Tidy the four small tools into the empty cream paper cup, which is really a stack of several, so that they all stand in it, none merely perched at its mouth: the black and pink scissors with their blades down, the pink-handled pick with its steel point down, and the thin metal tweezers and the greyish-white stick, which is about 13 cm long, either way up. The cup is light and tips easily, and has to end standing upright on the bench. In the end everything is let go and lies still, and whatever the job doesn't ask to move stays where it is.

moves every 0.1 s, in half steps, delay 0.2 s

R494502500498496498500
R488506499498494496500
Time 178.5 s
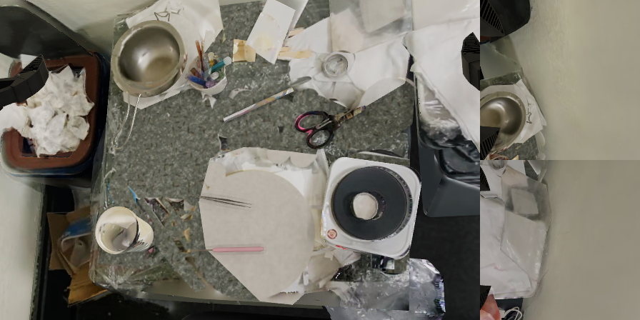C570 R542665329484559579598500520094e522626202 L378666342528558577594499467095e381628213

R476512499495486490500
R466518498491480486500e558484495
R456524497489476483500e568480498
R450528493487472479500
R442530493487470479500
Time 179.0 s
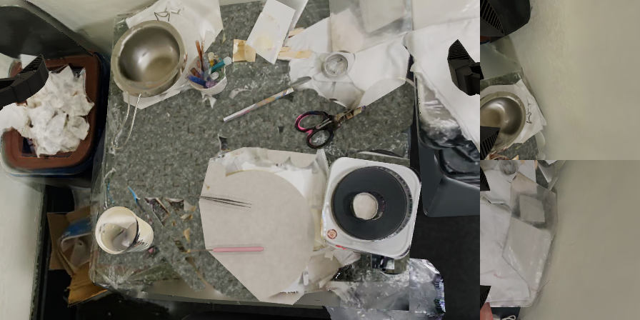C570 R536668329480565573594492533094e529624202 L378666342528558577594499467095e381628213

R444526495489468479500
R446528493487468479500
R448530493487470479500
R448528493489470479500
R447530491487470479500
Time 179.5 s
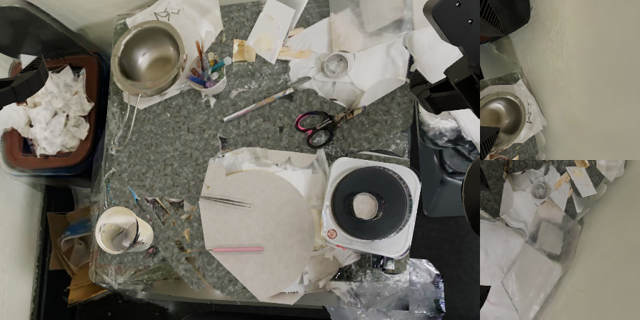C570 R523675327476577559579479558094e540620208 L378666342528558577594499467095e381628213

R448530493487470479500
R448528493489470479500
R449530491487470479500
R449530491487470479500
R452530493489470479496
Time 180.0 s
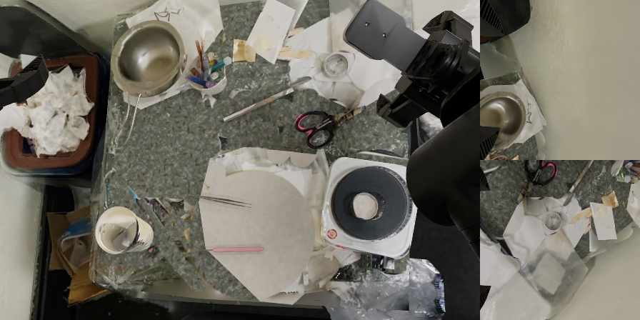C570 R509683324478588543556475579094e544617219 L378666342528558577594499467095e381628213

R451532491487470479500
R453532491487470477494
R452528493489470477500
R451530491489470479500
R454532493487470479500
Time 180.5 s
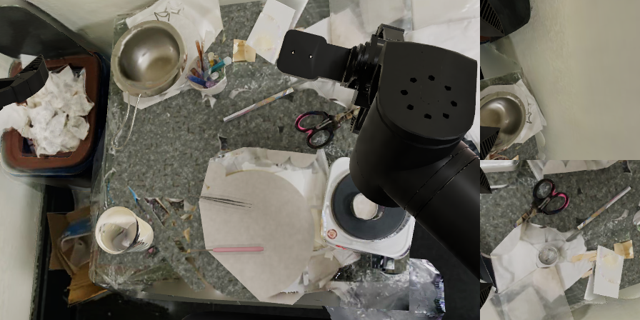C570 R497691322487595528527476593089e542616233 L378666342528558577594499467095e381628213

R454532493487470479500
R454530493489470479500
R455532491489470477500
R457532490489470477500
R476518495493482486500
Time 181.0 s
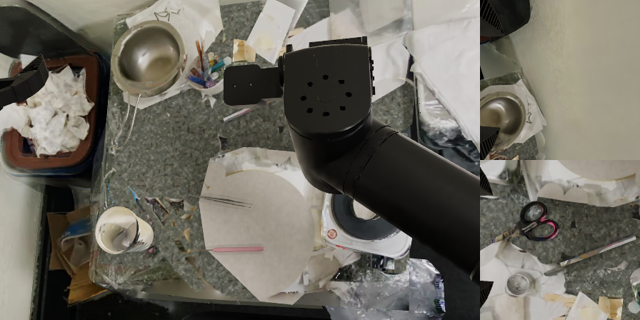C570 R485699319500599515497485599088e533614245 L378666342528558577594499467095e381628213

R482516497493486488500
R480520497493484486500
R470520496493482488500
R488512497496490492500
R492508498498492492500
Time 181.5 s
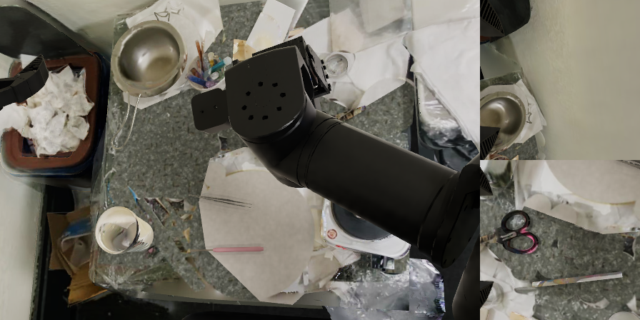C570 R478704317510599509479493598088e524614252 L378666342528558577594499467095e381628213

R490510499496490492500
R486510497496490494500
R492508498498492494500
R490508499498494494500
R490508499498494494500
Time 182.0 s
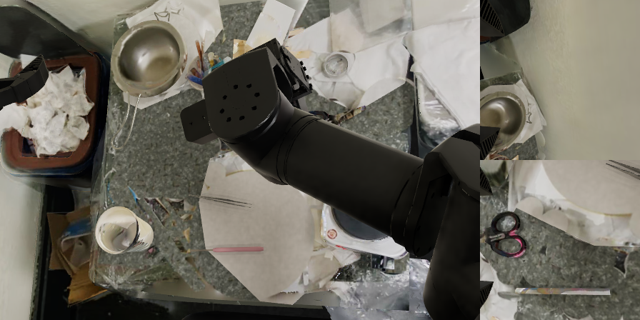C570 R475707317515599507472497596088e519613255 L378666342528558577594499467095e381628213

R490508499498492494500
R496506498498494496500
hold
hold
hold
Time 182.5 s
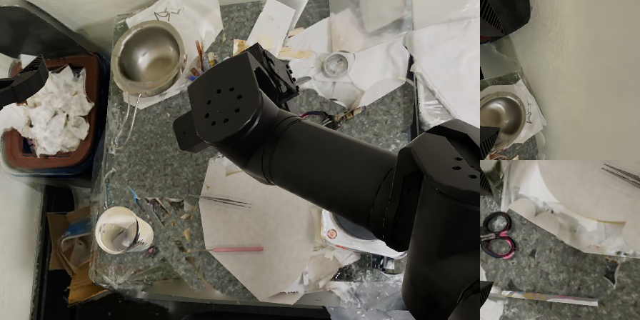C570 R473708316518598506467500595088e515613256 L378666342528558577594499467095e381628213

hold
R504510500
R506520498
R506528494
R506528494498502500500
R506524496
R504518498
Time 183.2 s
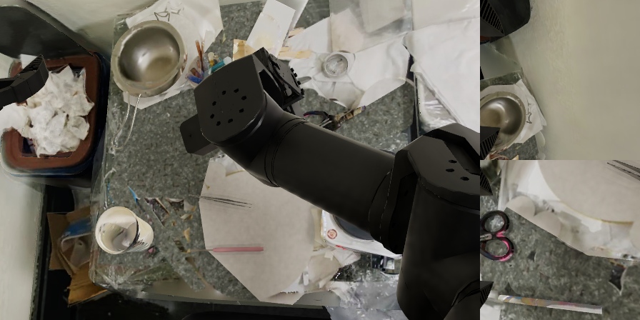C570 R474713316518598506467500594088e514613256 L378666342528558577594499467095e381628213

R502514498
R502512498
R504514498
R502510498
R500508498
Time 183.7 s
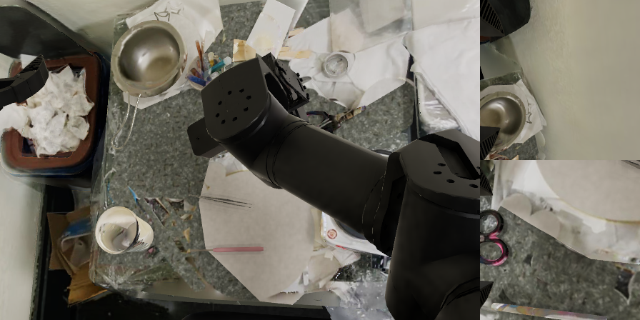C570 R476717316518598506468500595088e512614255 L378666342528558577594499467095e381628213

R496508500
R498508498
R498504498
R500502498500502500467
R498502498500502500467
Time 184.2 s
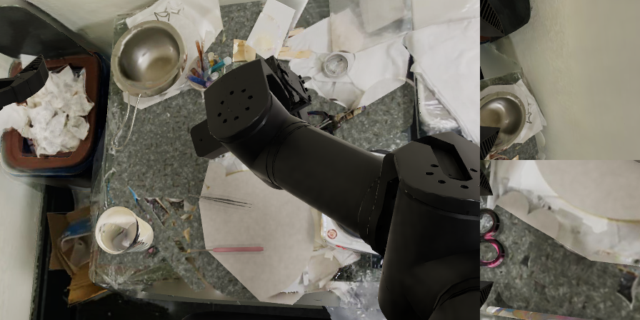C570 R476718316518598506468501595088e511614255 L378666342528558577594499467095e381628213

R498502498500500500472e502494506
R498500500500500500488e504494508
R500500500500500500489
R500500498500500500489
R500500498500500500489
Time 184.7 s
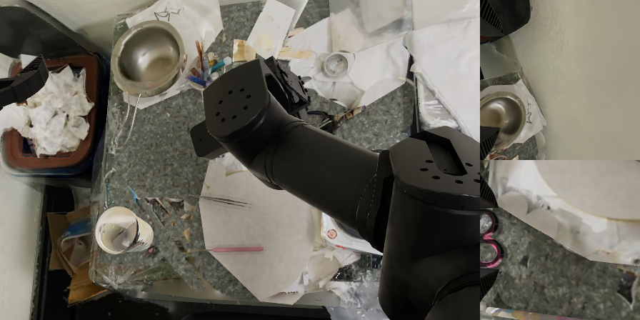C570 R476718316518598506468501595067e510613256 L378666342528558577594499467095e381628213

hold
hold
hold
hold
R496490498500500502490
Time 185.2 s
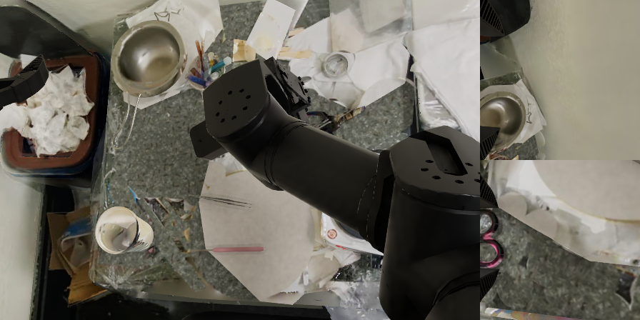C570 R476718316518598506468501595067e511613256 L378666342528558577594499467095e381628213

R490478497500502506490
R471456492499502514490
R455438487497502520490
R437428478496504530490
R422424472494506536490
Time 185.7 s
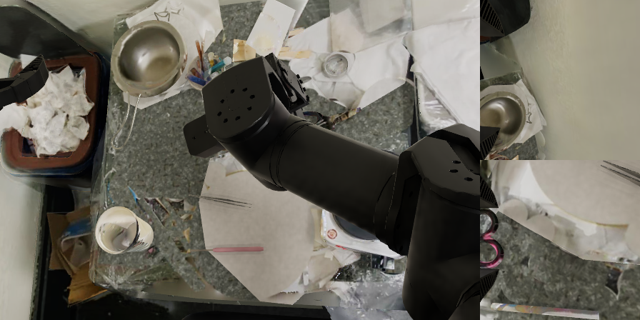C570 R471711314511599504470500595067e517613255 L378666342528558577594499467095e381628213

R420426468494506538490
R416430467494506540490
R420440464494506540490
R420442466494506538490
R430452470494506534490
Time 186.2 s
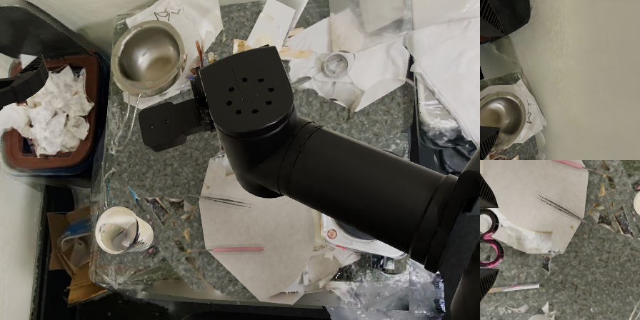C570 R451693305477597498476496597067e525615249 L378666342528558577594499467095e381628213

R436458474496504532490
R455468479495504524490
R455468477495504526490
R445466475496506530490
R457474478495504524490
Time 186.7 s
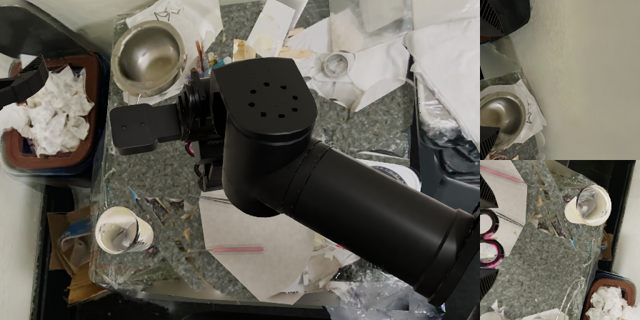C570 R436683298451587495481495598067e526619242 L378666342528558577594499467095e381628213

R455474479495504526490
R446468475496506532490
R459478476495504524490e499508478
R459478478495504524490e499506480
R448474475496504530490
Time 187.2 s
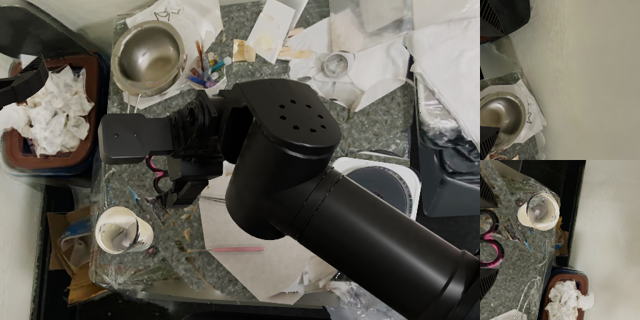C570 R424677291431572494486495599067e526622234 L378666342528558577594499467095e381628213

R463484476495504522490
R463488478493506522490
R448480475494506532490
R465490478495504522490
R473498482495504518490
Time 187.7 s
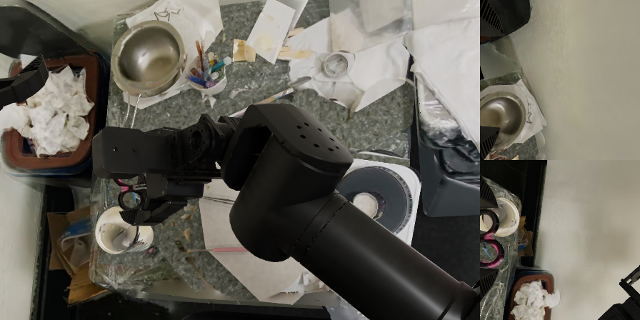C570 R411670285415552494491496599067e524624228 L378666342528558577594499467095e381628213

R465488482495504524490e493504490
R465494476495504522490e494502492
R481502487499502510490
R483500489496502508490
R481496489497502512490
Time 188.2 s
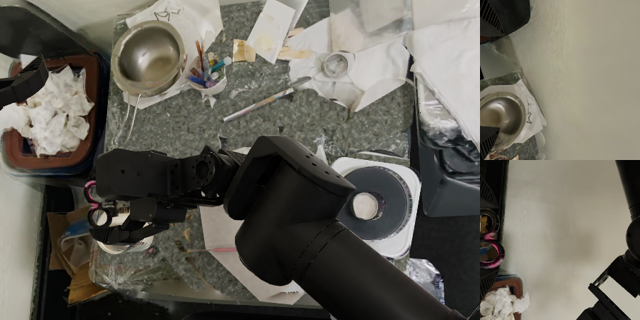C570 R404669280408538496494498600067e521626224 L378666342528558577594499467095e381628213

R481498487497502512490
R486500493499502510490e498500506
R488498495498502508490e503498510
R494502494
R492500492498500506490
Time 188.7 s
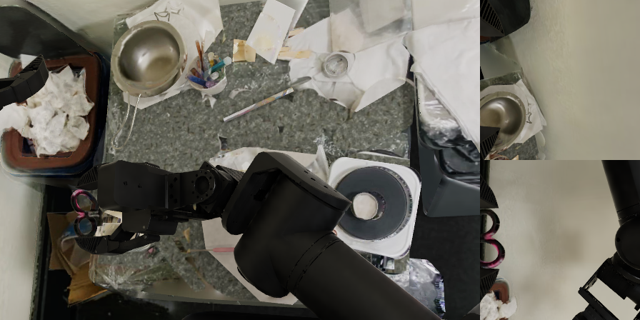C570 R400668278404529496496500600067e519626223 L378666342528558577594499467095e381628213

R488498495498502508490
R490500495498502506490
R494498496e503498510
Re507496512
hold
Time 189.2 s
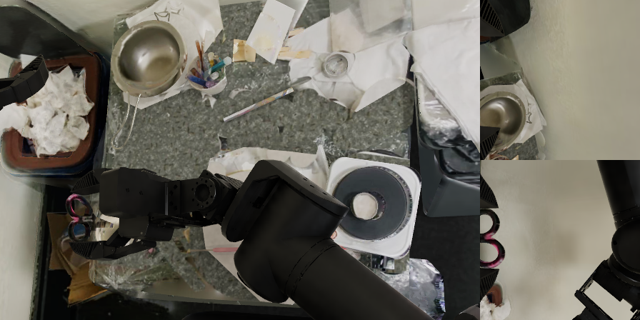C570 R398667276403524497497501600067e518626223 L378666342528558577594499467095e381628213

hold
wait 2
R500506500
R500512500
R500524500
R500534500
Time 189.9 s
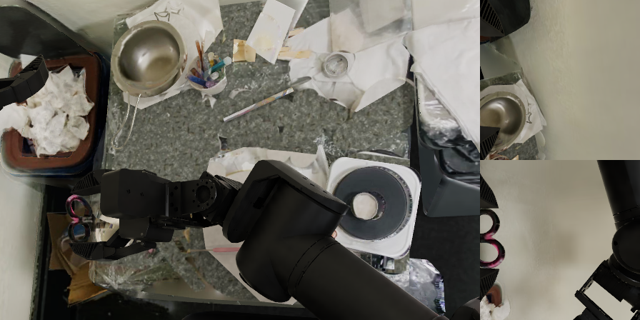C570 R398669276403524497497500600067e518626225 L378666342528558577594499467095e381628213

R502548498e487498519
R502554496e483498523
R502536498
R502530498
R500528500
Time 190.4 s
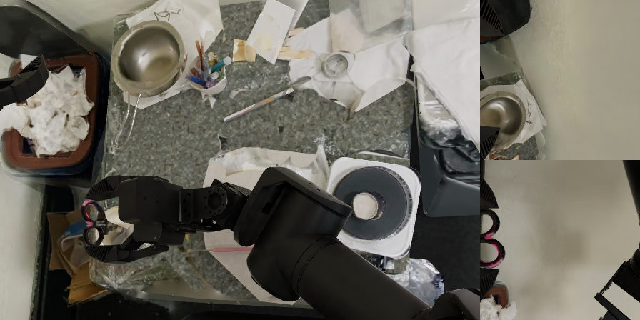C570 R398679276403525497497501600067e515626228 L378666342528558577594499467095e381628213

R502536498
R500522498
R500518498e495496518
R500516498e493496520
R502520496
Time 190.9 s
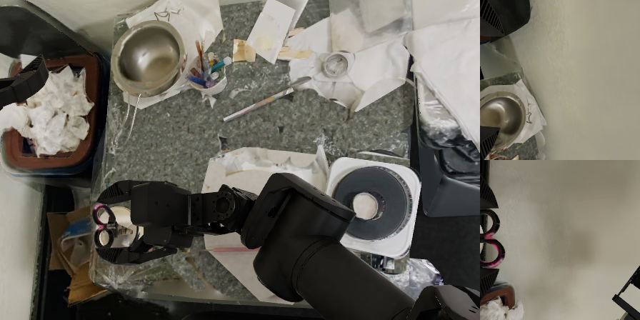C570 R398684276403524498498501600066e511626229 L378666342528558577594499467095e381628213

R500518498500500500495
R498512498
R500500500
R500500500
hold
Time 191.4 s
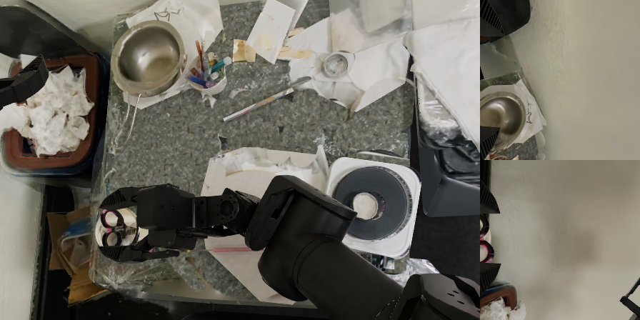C570 R399687276403524497497500600056e509625232 L378666342528558577594499467095e381628213

hold
hold
hold
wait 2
R504494500500500500524 L504502496498496498500
R510490499500500500524 L508504492496494498500
